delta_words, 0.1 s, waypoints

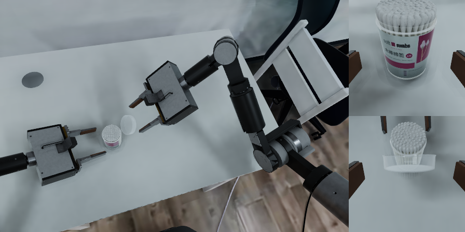R -2 635 295, -65 71 -28, -40 0 92, 74. L -120 712 241, 84 34 43, 46 -1 -89, 73. Camera 761, 14 89 43, 99 -16 0

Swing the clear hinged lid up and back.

R right 5 up 5 away 4 tipaway 0 close 1 L left 11 up 8 near 6 tipleft 1 open 1
